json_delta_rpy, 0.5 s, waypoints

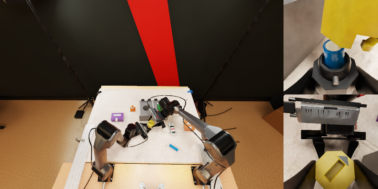R 284 1 124, -17 64 -75, 85 48 22, 46. L 295 25 20, 49 -79 -38, -85 -53 0, 46. Camera -68 43 876, 63 4 -77, 2 -100 -3

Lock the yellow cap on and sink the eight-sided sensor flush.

{"right": {"position": {"x": 3.1, "y": 4.5, "z": 2.7}, "rotation": {"roll": 0.3, "pitch": -0.8, "yaw": -0.2}, "grip": 0.00}, "left": {"position": {"x": 0.1, "y": 0.0, "z": 0.0}, "rotation": {"roll": 0.0, "pitch": 0.0, "yaw": 0.1}, "grip": 0.02}}
